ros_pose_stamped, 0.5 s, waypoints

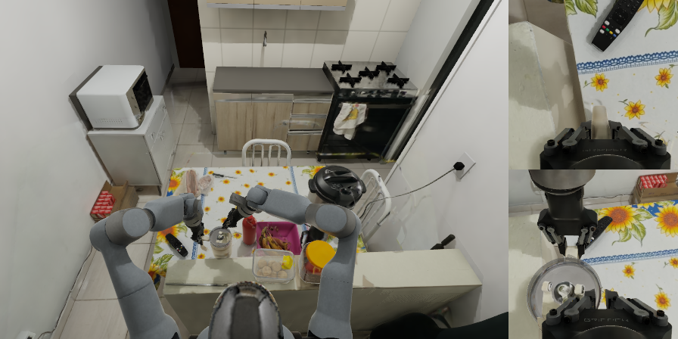R 537 105 269, 8 54 -84, 99 -14 0, 14. L 502 211 184, -2 -9 -100, 99 -14 0, 23. Camera -101 3 1313, 70 -4 -72, -3 -100 3
right_pose: {position: {x: 0.5367, y: 0.1045, z: 0.2689}, orientation: {x: -0.724, y: -0.628, z: -0.216, w: 0.186}}
right_gripper: {position: 0.0139}
left_pose: {position: {x: 0.5017, y: 0.2113, z: 0.1837}, orientation: {x: 0.753, y: 0.656, z: -0.036, w: 0.029}}
left_gripper: {position: 0.0234}

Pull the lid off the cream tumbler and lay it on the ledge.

right_pose: {position: {x: 0.5358, y: 0.1049, z: 0.2782}, orientation: {x: -0.724, y: -0.629, z: -0.214, w: 0.189}}
right_gripper: {position: 0.0000}
left_pose: {position: {x: 0.5024, y: 0.2112, z: 0.1837}, orientation: {x: 0.753, y: 0.656, z: -0.035, w: 0.029}}
left_gripper: {position: 0.0000}
